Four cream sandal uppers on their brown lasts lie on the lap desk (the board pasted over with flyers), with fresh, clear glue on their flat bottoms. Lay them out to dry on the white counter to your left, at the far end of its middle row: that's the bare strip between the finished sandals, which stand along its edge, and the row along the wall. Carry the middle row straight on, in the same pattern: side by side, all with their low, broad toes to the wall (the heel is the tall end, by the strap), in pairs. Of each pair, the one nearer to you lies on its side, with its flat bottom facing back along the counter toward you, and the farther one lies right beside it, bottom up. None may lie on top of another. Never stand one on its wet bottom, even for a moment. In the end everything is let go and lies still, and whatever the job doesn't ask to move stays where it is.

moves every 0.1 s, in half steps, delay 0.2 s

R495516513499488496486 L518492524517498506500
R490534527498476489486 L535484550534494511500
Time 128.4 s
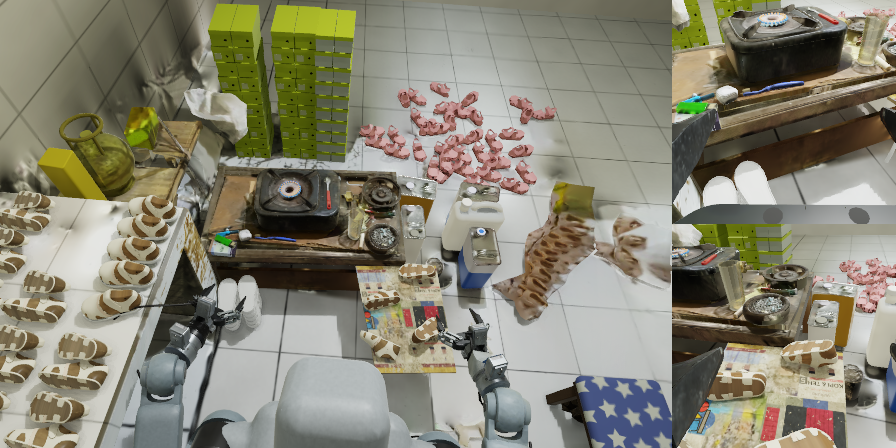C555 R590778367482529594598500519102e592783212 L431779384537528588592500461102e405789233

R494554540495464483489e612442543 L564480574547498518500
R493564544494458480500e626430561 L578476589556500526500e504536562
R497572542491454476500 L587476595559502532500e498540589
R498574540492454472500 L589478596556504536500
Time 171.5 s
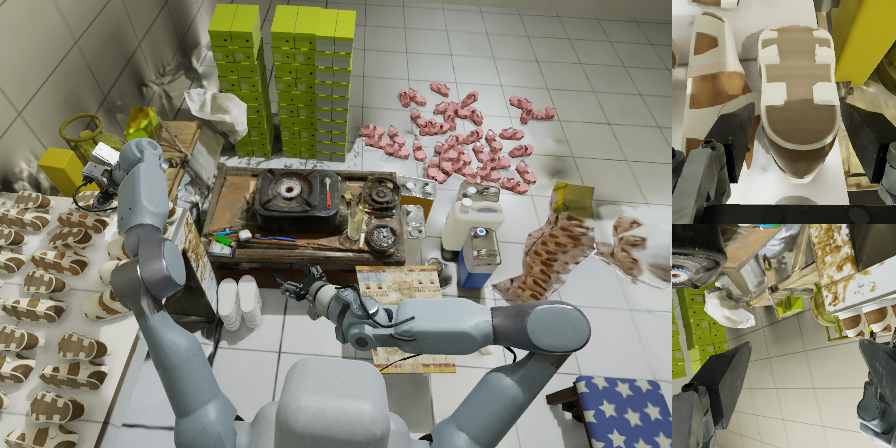C555 R472738379436540566424481438070e604679317 L334741434430570513518499598058e414677339

L528460493
L544430495
L553420492
L557426489
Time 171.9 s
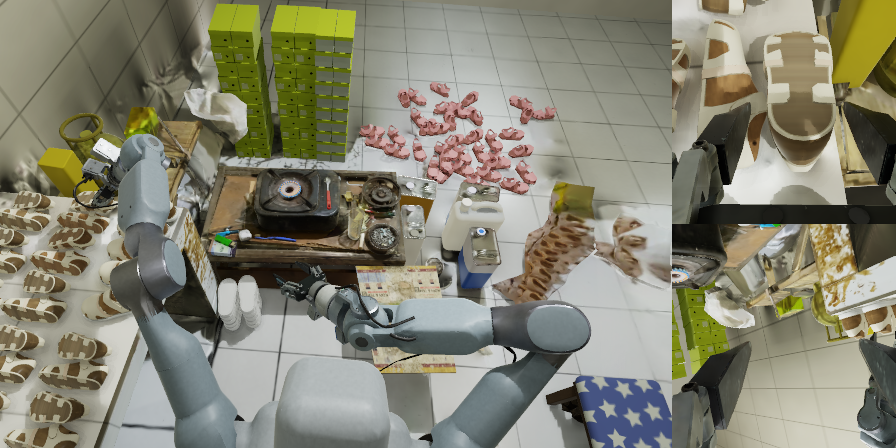C555 R472738379436540566424481438070e604679317 L337735433430570513518500598062e415674337

L556438485
L549460481
L542472482
L525490489
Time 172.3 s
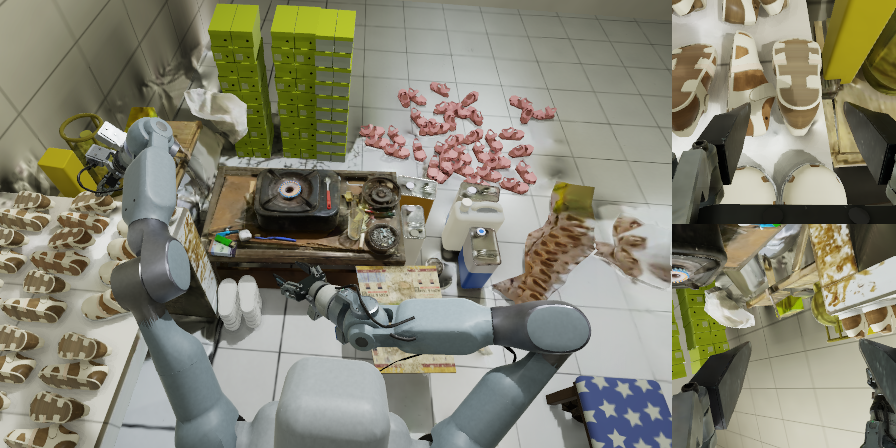C555 R472738379436540566424481438070e604679317 L348721430430570513518499598062e420667333

L511500496
L504508499
L502506498
L502506498
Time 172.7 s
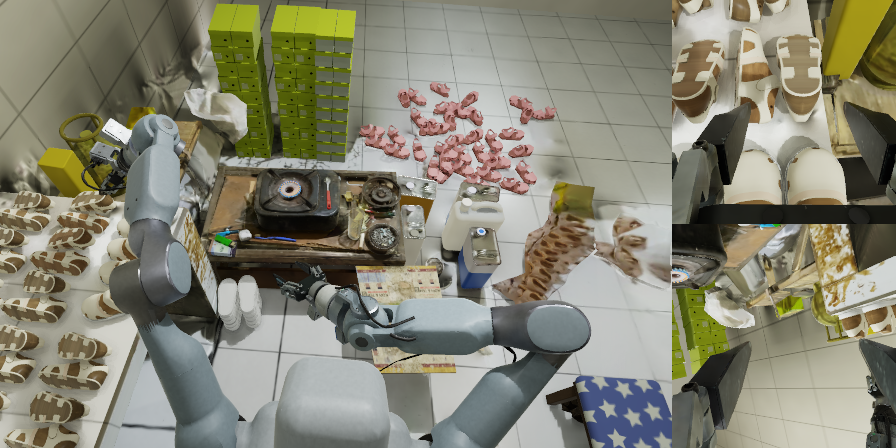C555 R472738379436540566424481438070e604679317 L352718428430570514518499598062e421664330

L502504498
hold
hold
hold
hold
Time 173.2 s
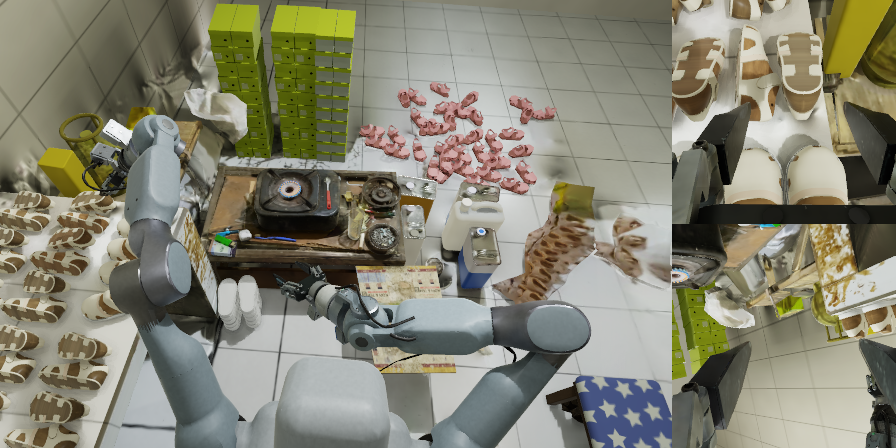C555 R472738379436540566424481438070e604679317 L352718428430570513518499598062e421664330

hold
hold
hold
hold
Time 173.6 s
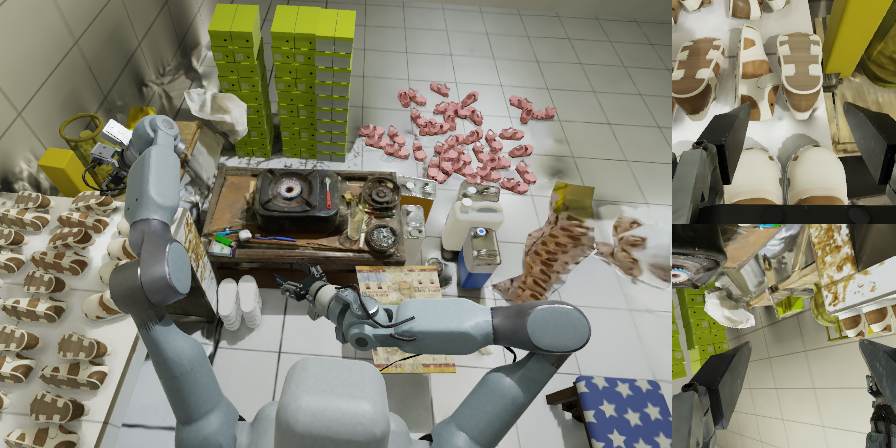C555 R472738379436540566424481438070e604679317 L352718428430570513518499598062e421664330

hold
hold
hold
hold
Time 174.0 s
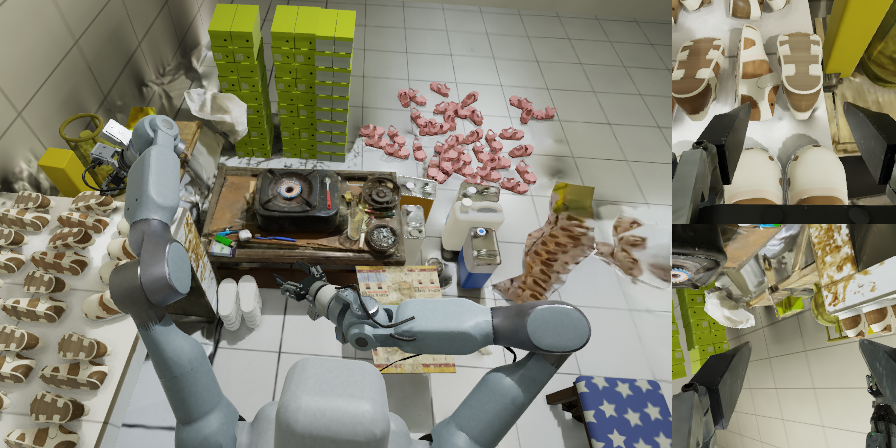C555 R472738379436540566424481438070e604679317 L352718428430570513518499598062e421664330

hold
hold
hold
hold
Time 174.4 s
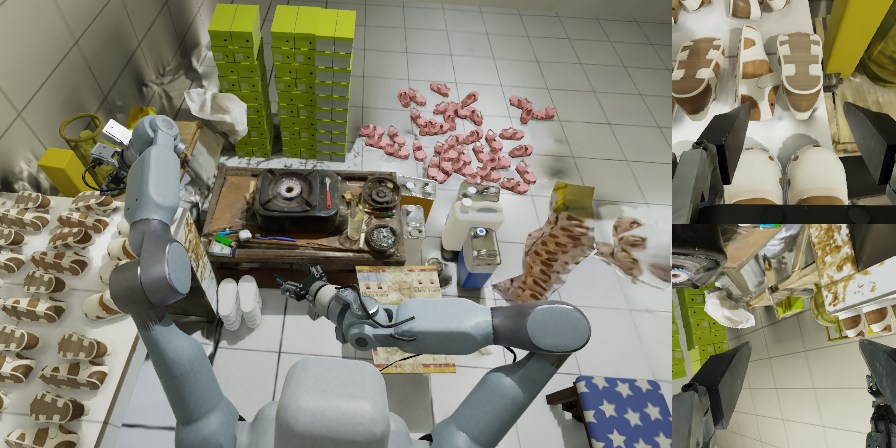C555 R472738379436540566424481438070e604679317 L352718428430570513518499598062e421664330

done
